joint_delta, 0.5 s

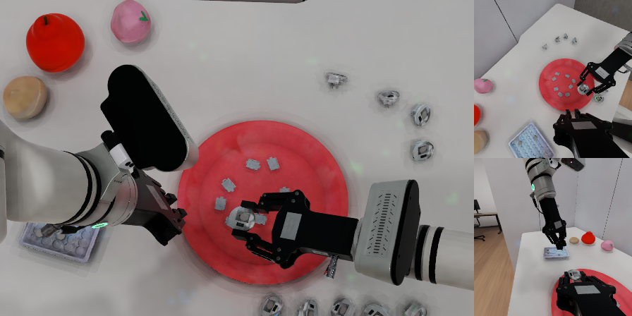R joints 25 92 -151 -77 -18 -23 53, 287 27 114, 26 87 -41, 96 -28 0, 31. L joints -52 -66 149 117 120 52 -208, 290 116 152, 20 -28 -94, -82 -58 0, 15. Camera 109 38 780, 36 1 -93, 2 -100 0

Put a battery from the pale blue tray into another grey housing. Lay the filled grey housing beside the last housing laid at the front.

R604437361320524763597487 L585570525483478420603504
